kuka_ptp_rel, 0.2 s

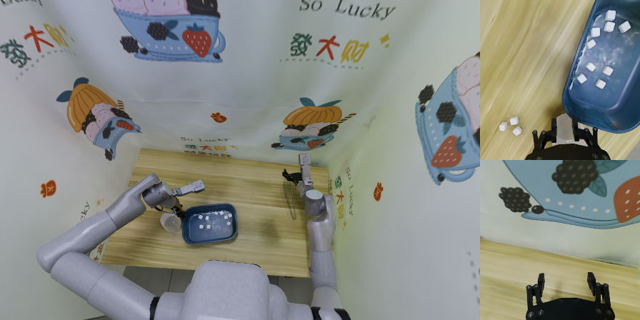R joints 15 15 -7 -103 21 61 -2, 563 -228 142, 79 14 -60, 17 -99 -1, 70. L joints -100 67 115 -110 -54 61 -33, 369 269 100, 8 -12 -99, -85 -52 0, 25. Camera 74 -11 1181, 46 3 -89, 6 -100 0

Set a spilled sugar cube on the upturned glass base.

L: PTP_REL {A1 0.22, A2 1.24, A3 -0.96, A4 2.61, A5 -1.86, A6 1.35, A7 0.99}
L: GRIP(25.9)
